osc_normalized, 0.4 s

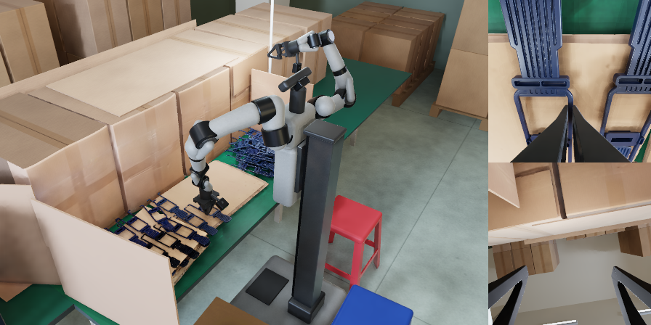R 285 -304 588, 88 6 -46, 2 98 18, 89. L 258 238 41, 0 2 -100, 1 100 2, 4. Camera -720 1282 1277, 49 -66 -56, -80 -60 0

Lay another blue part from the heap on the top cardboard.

[0.000, 0.000, 0.000, 0.000, 0.000, 0.000, -0.98, -0.003, 0.001, 0.003, 0.000, 0.000, 0.000, 1.00]
